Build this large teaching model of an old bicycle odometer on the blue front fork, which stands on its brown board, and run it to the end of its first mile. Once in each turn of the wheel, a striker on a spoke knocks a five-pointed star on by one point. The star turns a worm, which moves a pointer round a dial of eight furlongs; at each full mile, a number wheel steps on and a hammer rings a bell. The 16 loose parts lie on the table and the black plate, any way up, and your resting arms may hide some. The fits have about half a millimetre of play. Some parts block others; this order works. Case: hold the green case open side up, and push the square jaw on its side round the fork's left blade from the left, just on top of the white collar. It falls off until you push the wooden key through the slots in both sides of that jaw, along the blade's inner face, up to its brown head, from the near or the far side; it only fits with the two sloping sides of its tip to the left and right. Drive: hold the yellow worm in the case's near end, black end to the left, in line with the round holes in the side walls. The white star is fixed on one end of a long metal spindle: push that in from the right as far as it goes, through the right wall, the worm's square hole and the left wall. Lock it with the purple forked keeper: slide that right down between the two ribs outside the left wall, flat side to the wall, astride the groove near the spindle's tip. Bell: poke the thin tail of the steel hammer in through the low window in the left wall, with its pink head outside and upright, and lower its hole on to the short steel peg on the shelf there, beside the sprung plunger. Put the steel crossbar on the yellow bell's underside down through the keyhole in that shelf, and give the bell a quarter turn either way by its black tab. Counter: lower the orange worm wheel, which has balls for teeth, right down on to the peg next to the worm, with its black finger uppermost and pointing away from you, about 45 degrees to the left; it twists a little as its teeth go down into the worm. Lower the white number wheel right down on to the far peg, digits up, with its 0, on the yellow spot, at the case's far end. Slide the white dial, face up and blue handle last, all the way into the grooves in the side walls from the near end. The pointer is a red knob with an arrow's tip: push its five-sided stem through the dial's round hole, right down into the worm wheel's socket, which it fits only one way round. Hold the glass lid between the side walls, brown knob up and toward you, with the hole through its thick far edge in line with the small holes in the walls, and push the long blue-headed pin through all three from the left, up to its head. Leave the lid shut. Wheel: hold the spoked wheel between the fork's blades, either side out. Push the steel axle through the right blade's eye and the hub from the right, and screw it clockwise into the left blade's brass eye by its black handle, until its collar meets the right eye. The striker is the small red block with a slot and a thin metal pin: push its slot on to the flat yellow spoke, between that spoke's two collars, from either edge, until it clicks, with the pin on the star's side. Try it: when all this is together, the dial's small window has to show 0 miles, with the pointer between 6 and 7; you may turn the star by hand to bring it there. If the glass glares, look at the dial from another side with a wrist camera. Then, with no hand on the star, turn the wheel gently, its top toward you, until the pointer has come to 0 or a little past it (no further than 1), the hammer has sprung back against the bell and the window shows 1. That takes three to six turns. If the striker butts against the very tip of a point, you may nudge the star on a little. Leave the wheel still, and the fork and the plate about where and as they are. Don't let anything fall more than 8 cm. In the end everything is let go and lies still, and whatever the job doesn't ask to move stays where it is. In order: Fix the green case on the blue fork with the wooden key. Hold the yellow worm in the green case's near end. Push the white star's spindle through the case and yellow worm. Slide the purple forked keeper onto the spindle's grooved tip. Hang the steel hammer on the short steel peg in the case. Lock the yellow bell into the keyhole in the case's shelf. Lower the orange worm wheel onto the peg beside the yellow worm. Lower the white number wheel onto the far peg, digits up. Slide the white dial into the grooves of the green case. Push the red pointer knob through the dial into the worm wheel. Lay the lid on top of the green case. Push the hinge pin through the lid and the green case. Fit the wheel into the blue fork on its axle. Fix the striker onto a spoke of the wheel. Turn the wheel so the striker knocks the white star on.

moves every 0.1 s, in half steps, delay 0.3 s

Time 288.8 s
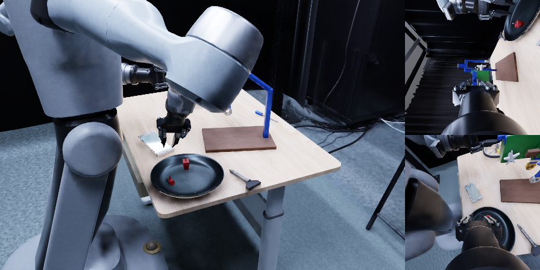C529 R475634469478589541596514523024e504532356 L488602531598499483500600497022e337558556

R502514466491478483500
R500512470491482487500
R499508484495490492500e522468535
R499506486497492492500
R501506484495492492500
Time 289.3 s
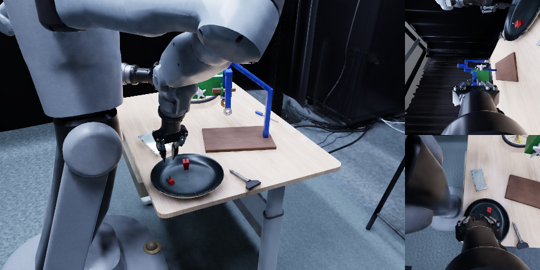C529 R476639459488595528591499543024e513520366 L488602531598499483500600497022e337558556

R497506484496492494500e518474537
R499506490498492494500e521468545
R499506488496492494500
R499506488496492494500
R499506488498494494500e515476539
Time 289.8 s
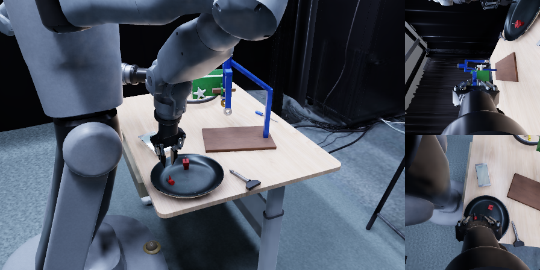C529 R476640455493597524587494549024e517514374 L488602531598499483500600497022e337558556

R499504490498496496500e515470545
R500502494
hold
hold
hold
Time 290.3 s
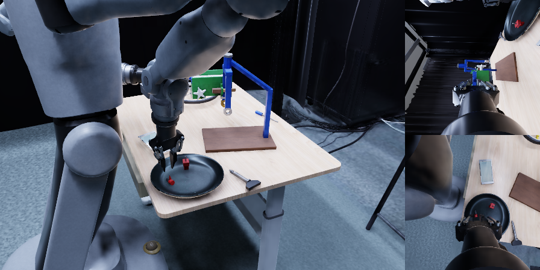C529 R476641453496598521584492553025e521510382 L488602531598499483500600497022e337558556

R498518504498496500500
R498530506
R501532508498496500500
R500528506e518494567
R500516506e517480571
R506514498
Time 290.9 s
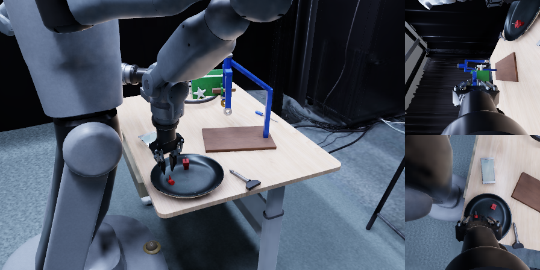C529 R476645454496598520583492555025e523511387 L488602531598499483500600497022e337558556

R504514500
R502514500e507492548
R500512502e508484560
R506512500
R504514500
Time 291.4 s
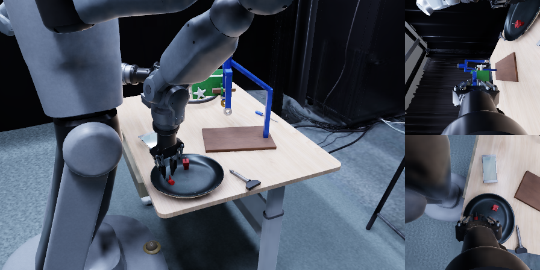C529 R475649455495598520583493556025e525511398 L488602531598499483500600497022e337558556

R502512502e503494542
R500506500e503490538
R506502498
R504502500498500498476
R504502502500498498476
